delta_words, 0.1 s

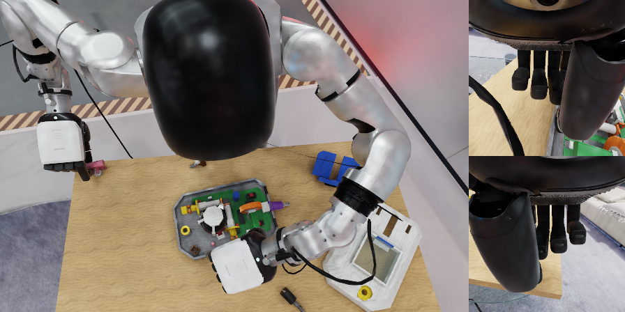R -373 683 267, 0 100 1, 23 1 -97, 15, tips 5 98 210, -9 158 198, -14 78 131, -32 80 122, -51 87 115. L 4 664 68, -2 81 59, 94 -18 28, 23, tips -58 -99 196, -70 -167 185, -50 -79 119, -66 -79 108, -83 -84 96. Camera 895, 0 92 40, 100 0 0

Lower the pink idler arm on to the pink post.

R right 1 up 5 near 3 tipaway 0 close 15i500500500m500500500r500500500 L right 0 tipaway 0 open 8t500500500i500500500r500500500l500500500
